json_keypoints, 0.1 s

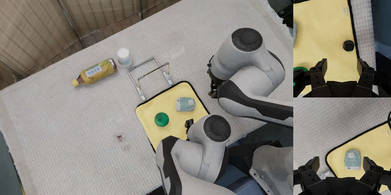R 375 -143 189, 0 -1 -100, -89 45 0, 78. L 221 7 111, -1 1 -100, -99 13 1, 54. Camera 233 195 1018, 23 -12 -97, -44 -90 0
{"right": {"points": [374.7, -142.2, 309.2, 418.5, -164.9, 189.3, 330.9, -120.7, 189.0]}, "left": {"points": [221.4, 5.6, 230.5, 184.1, 11.3, 110.8, 257.2, 1.8, 110.2]}}

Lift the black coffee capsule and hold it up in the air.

{"right": {"points": [374.5, -142.3, 309.2, 418.5, -164.8, 189.4, 331.0, -120.8, 189.0]}, "left": {"points": [200.4, 0.6, 220.0, 163.4, 4.7, 100.1, 236.8, -4.0, 100.0]}}
